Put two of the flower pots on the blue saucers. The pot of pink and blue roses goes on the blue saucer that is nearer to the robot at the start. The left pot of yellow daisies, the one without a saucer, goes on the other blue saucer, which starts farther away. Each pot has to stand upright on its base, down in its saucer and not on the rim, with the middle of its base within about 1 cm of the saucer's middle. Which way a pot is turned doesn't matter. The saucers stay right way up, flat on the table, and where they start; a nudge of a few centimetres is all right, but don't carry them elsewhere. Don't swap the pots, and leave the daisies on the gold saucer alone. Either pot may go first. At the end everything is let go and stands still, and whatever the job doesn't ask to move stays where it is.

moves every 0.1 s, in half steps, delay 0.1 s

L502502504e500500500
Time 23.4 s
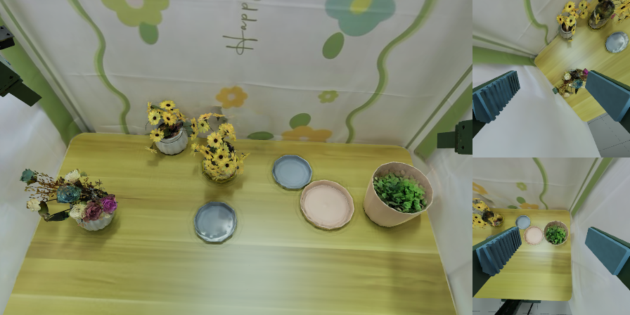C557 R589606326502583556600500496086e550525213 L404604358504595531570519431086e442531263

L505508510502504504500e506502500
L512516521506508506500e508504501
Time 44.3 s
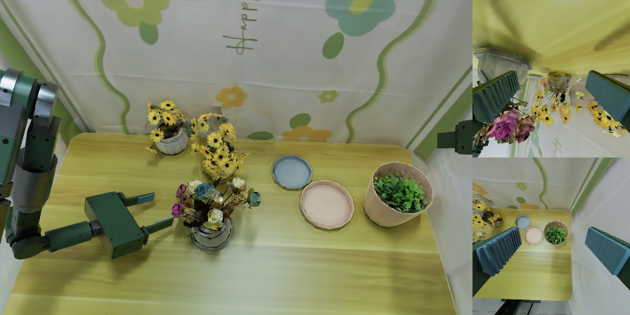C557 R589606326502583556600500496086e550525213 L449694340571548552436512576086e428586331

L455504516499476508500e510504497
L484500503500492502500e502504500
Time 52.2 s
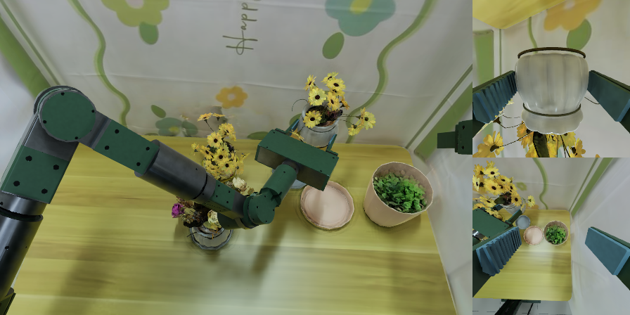C557 R589606326502583556600500496086e550525213 L546656370550531581415503552086e444581321

L504502498
hold
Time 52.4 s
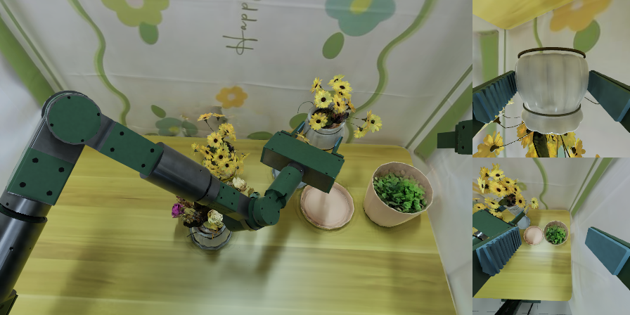C557 R589606326502583556600500496086e550525213 L548656369551531580415504553086e444584321

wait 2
L494522502498496500490e506516504
L479574508496484502490e521560510
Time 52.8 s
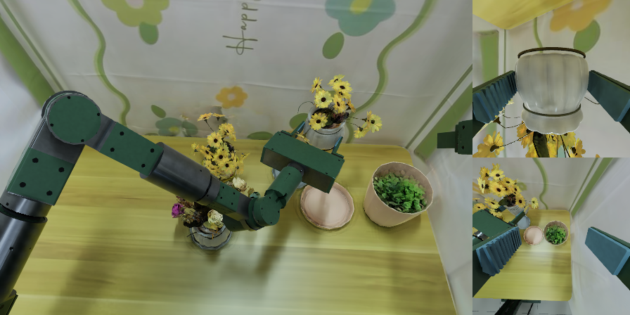C557 R589606326502583556600500496086e550525213 L548656369551531581415504552086e445585322

L458628505496474504490e535604513
L451652490496470506490e543626507
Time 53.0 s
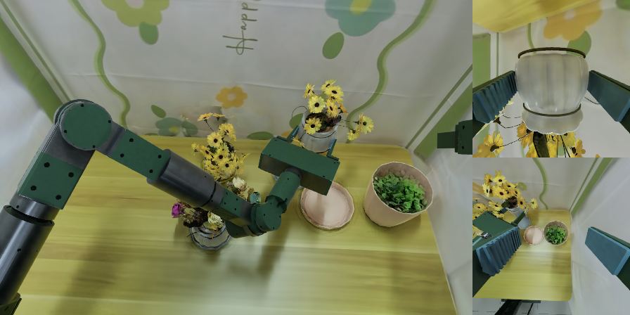C557 R589606326502583556600500496086e550525213 L544665371544531584411504545086e447592323

L456636475497474508490e538618497
L472590472496484506490e526578494
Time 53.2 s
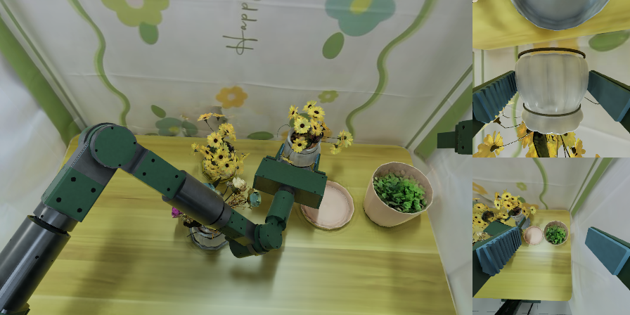C557 R589606326502583556600500496086e550525213 L538682370533534588406501535086e451604323

L489536487498494502490e512530495
L500506498
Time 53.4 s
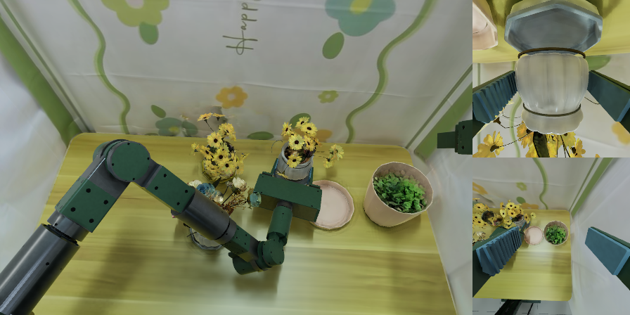C557 R589606326502583556600500496086e550525213 L536690367529535589405500531086e454612323

hold
hold
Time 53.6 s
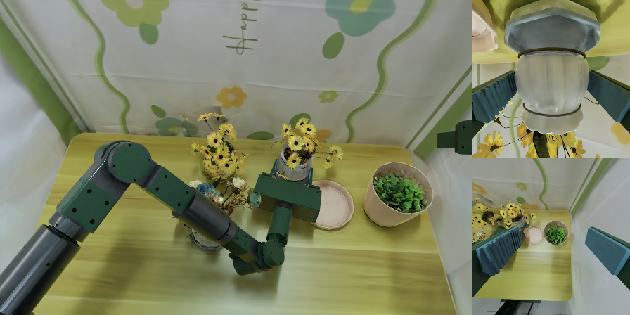C557 R589606326502583556600500496086e550525213 L536690367528535589405500530086e454612322

hold
L498512498
L498524494
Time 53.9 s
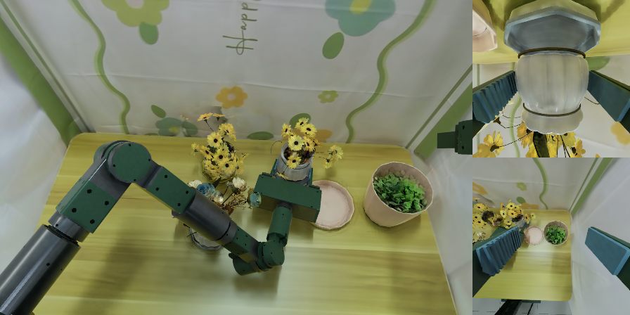C557 R589606326502583556600500496086e550525213 L536690367528535589405500530086e454612322

L498518496e483548513
L500516498e475558518
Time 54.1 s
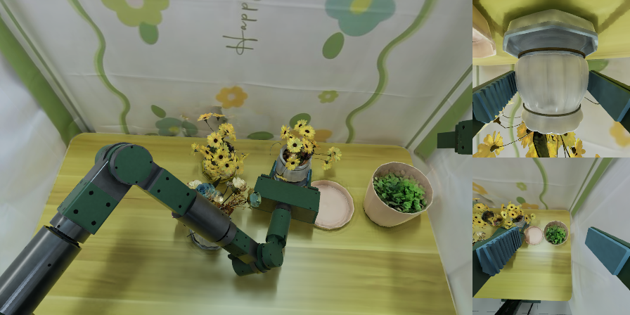C557 R589606326502583556600500496086e550525213 L536692366528535589405499531086e453615323

L498524500
L500520498
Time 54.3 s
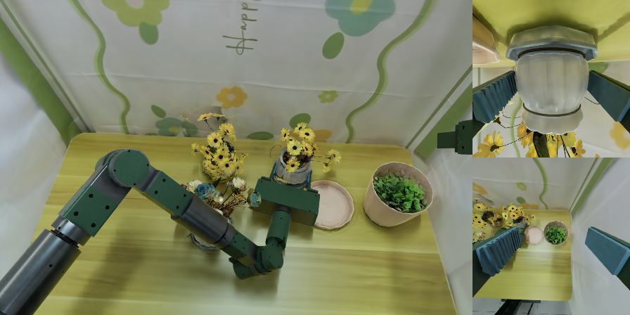C557 R589606326502583556600500496086e550525213 L536694366528535589405500530086e451620324

L500514500e485540507
L500508500e479546510
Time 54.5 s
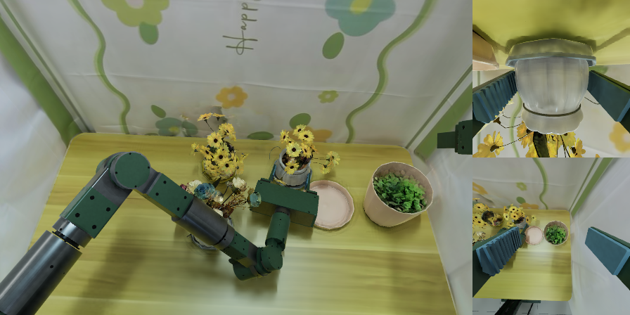C557 R589606326502583556600500496086e550525213 L536696366528535589405499531086e451623325

L498508498
L500504498500500500514
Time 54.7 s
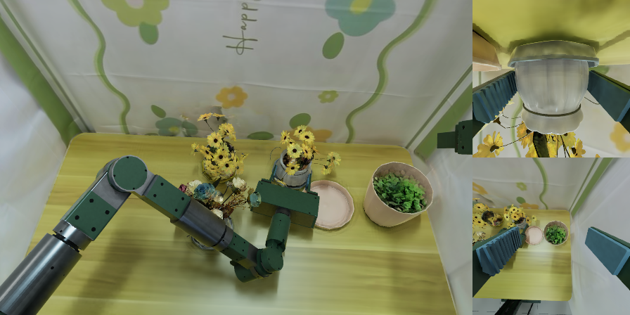C557 R589606326502583556600500496086e550525213 L536696366529534589405500531086e449627325

hold
hold
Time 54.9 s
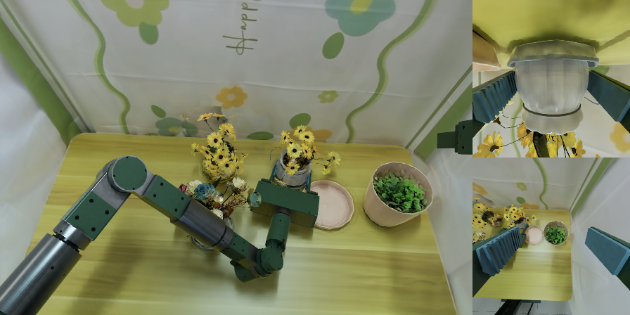C557 R589606326502583556600500496086e550525213 L536696366529534589405500531086e449627325

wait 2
L495500488
L492498479
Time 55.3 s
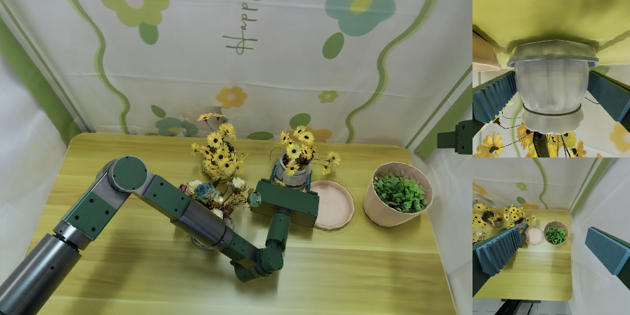C557 R589606326502583556600500496086e550525213 L536696366528534590405500530086e449627325

L492498475e484532505
L492498475e480542506
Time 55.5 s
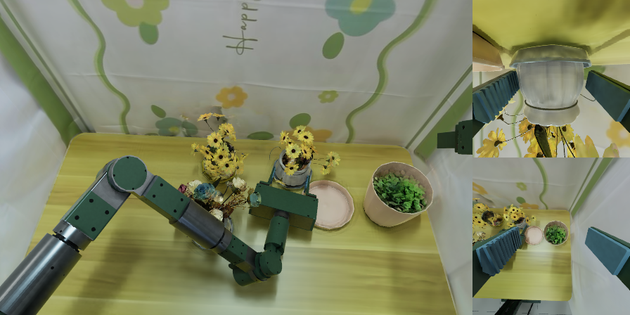C557 R589606326502583556600500496086e550525213 L535696364528534590405499530086e448628326

L493504483
L495500482
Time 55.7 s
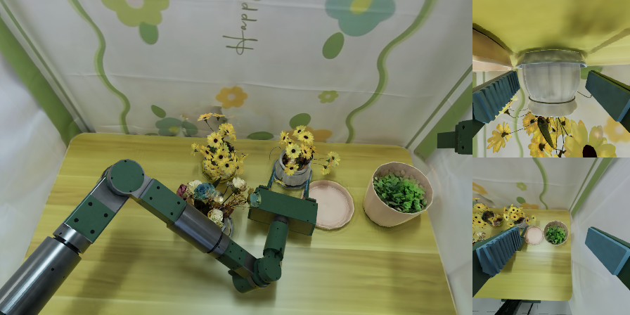C557 R589606326502583556600500496086e550525213 L534696361528534590405500530086e446632326

L492496479
L494498478e488528501
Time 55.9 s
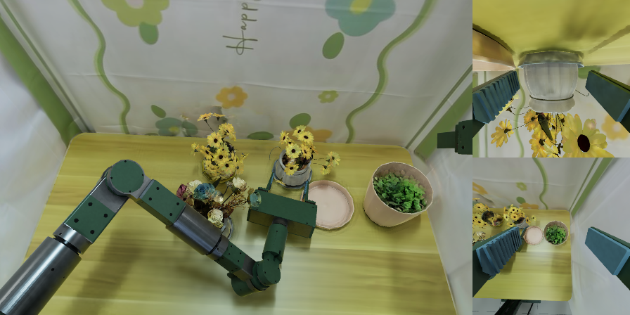C557 R589606326502583556600500496086e550525213 L533695359528534590405499530086e446633326

L494498480e486536501
L493500483
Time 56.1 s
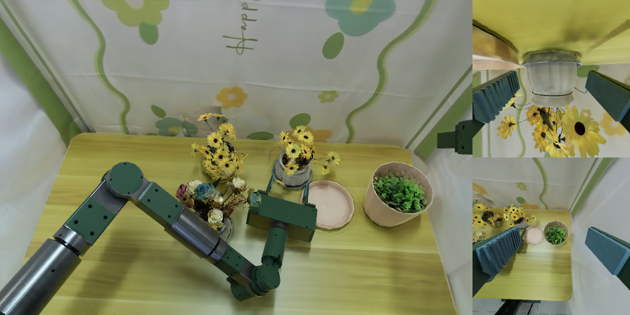C557 R589606326502583556600500496086e550525213 L533695357528534590405499530086e445635326

L497500488
L492478473
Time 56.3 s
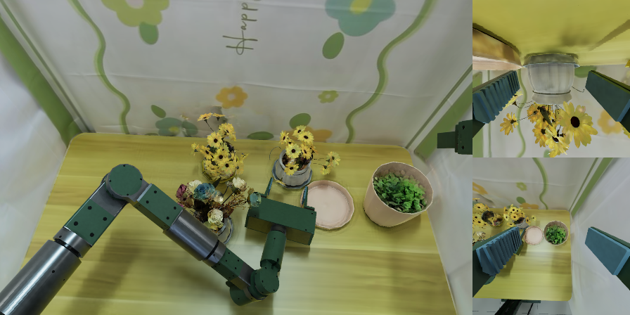C557 R589606326502583556600500496086e550525213 L532695355528534590405499530086e444637326

L486454455e492506503
L492470473e492512501
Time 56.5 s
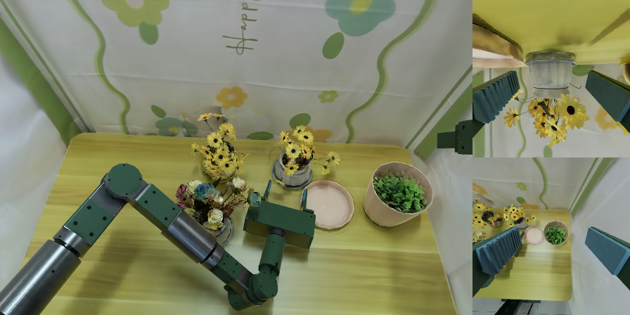C557 R589606326502583556600500496086e550525213 L531691352528534590405499530086e444637326

L497496492
hold
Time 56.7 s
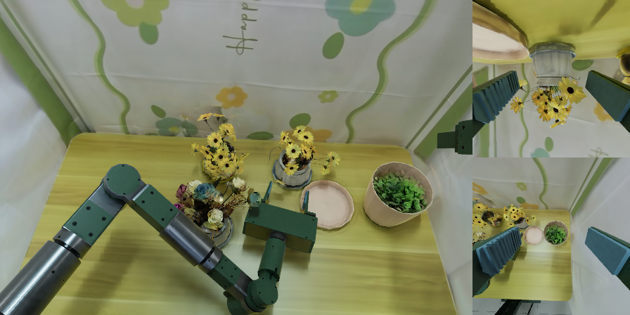C557 R589606326502583556600500496086e550525213 L531688349529534590405500531086e444637326

hold
hold
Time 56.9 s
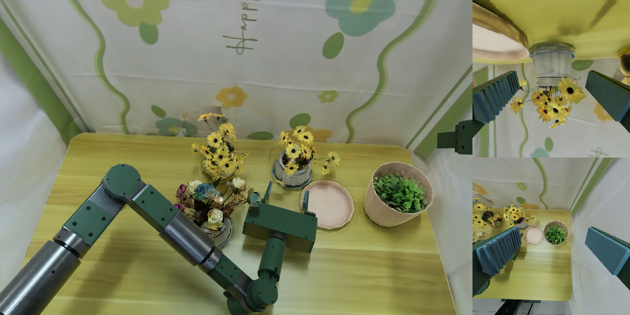C557 R589606326502583556600500496086e550525213 L531688349529534590405500531086e443637326

hold
hold
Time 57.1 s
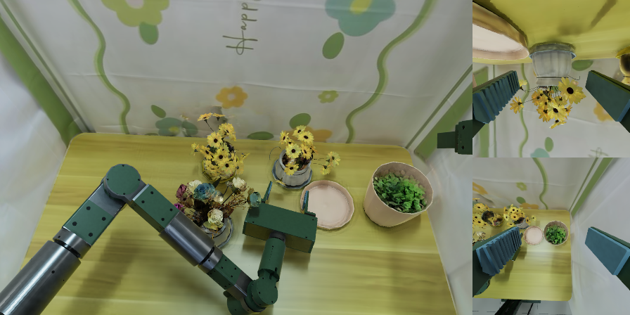C557 R589606326502583556600500496086e550525213 L531688349529534590405500531086e443637326

hold
hold
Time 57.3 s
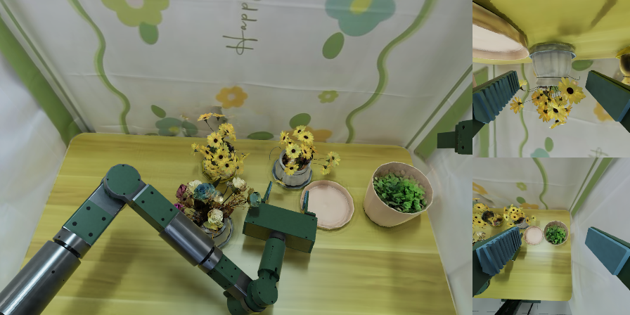C557 R589606326502583556600500496086e550525213 L531689349529534590405500531086e443637326

hold
hold
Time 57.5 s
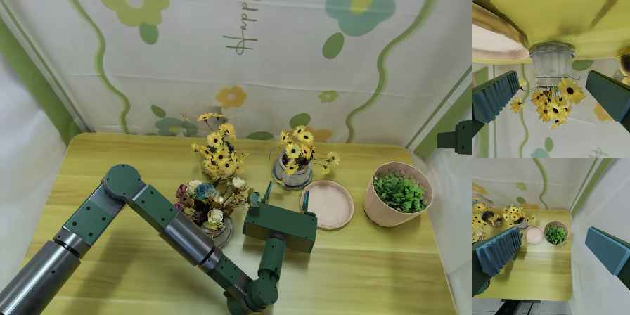C557 R589606326502583556600500496086e550525213 L531689349529534590405500531086e443637326

hold
hold
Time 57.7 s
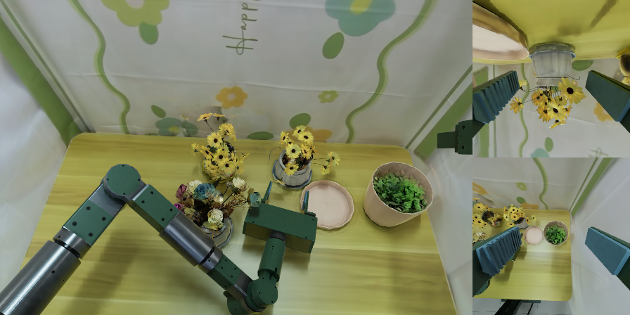C557 R589606326502583556600500496086e550525213 L531689349529534590405500531086e443637326

hold
hold
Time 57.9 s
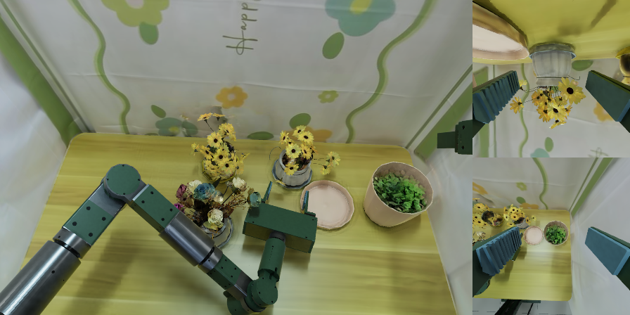C557 R589606326502583556600500496086e550525213 L531689349529534590405500531086e443637326

done
